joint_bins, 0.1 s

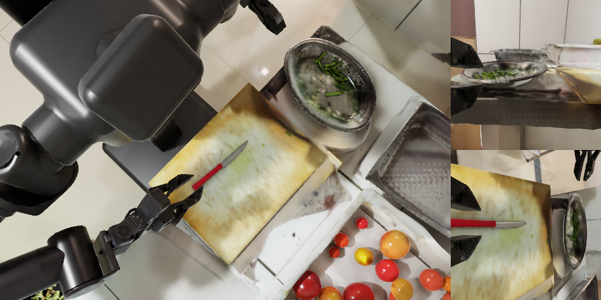R joints 70 -88 -27 -150 -34 15 18, 181 -69 97, 7 77 -63, 100 -9 0, 33. L joints 94 36 17 -103 -54 -9 67, 31 434 55, 97 -5 -22, -22 -3 -98, 21. Camera 284 -56 1014, -12 12 -99, 72 69 0

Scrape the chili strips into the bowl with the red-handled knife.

done
